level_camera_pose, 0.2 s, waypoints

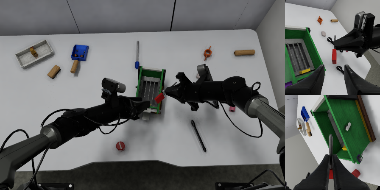R 86 696 317, -72 61 34, 43 77 -47, 4. L -7 669 266, 80 42 42, 60 -59 -54, 33. Camera 853, -1 92 40, 100 1 0
R522674329428561534543577453004 L498667316580542542560441446033

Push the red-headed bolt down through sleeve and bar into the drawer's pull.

R519669331426557536542581459000 L499666317580542543560441445033
